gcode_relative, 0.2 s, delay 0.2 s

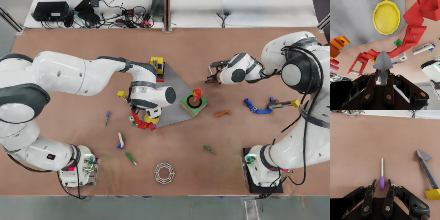R 538 -311 15, 49 9 -87, 19 -98 0, 38. L 287 207 151, 21 58 -79, -94 33 -1, 26. Camera -83 20 1058, 34 0 -94, 0 -100 0

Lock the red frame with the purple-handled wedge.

T1 G91 G1 X-0.2 Y0.5 Z0.2 A0.0 B0.0 C0.0 S38.2
T2 G91 G1 X0.0 Y0.0 Z0.0 A0.0 B0.0 C0.0 S0.3
